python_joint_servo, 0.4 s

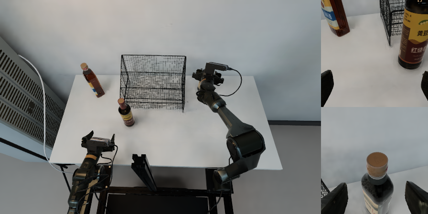R joints 21 91 -67 -73 33 86, 467 -241 252, 86 -22 -46, -25 -97 0, 65. L joints -4 0 2 -6 24 8, 172 280 129, 92 -7 -40, -12 -99 -9, 100. Camera -139 -31 982, 48 3 -87, 2 -100 -2
right.servo_j([0.359, 1.582, -1.169, -1.267, 0.579, 1.504])
right.gripper.move(0.065)
left.servo_j([-0.075, 0.008, 0.032, -0.106, 0.411, 0.141])
left.gripper.move(0.100)

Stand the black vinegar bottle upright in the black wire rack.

right.servo_j([0.344, 1.613, -1.193, -1.289, 0.564, 1.518])
